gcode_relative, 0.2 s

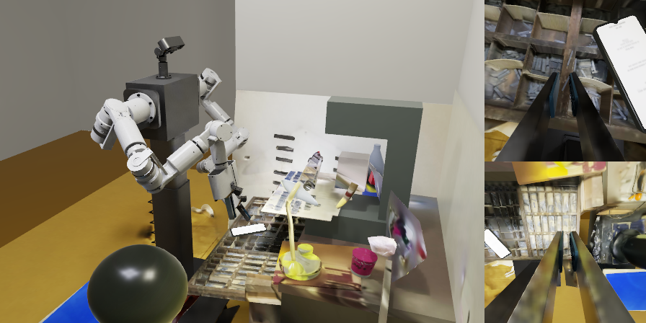R 444 -348 42, 21 -1 -98, -1 -100 0, 8. L 339 125 -218, 58 8 -81, 15 -99 1, 13. Camera 939 -1617 742, -32 88 -34, 94 34 0

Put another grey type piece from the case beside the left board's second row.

T1 G91 G1 X0.0 Y0.0 Z0.0 A0.0 B0.0 C0.0 S6.1
T2 G91 G1 X0.2 Y0.1 Z0.3 A0.2 B0.1 C0.2 S13.5
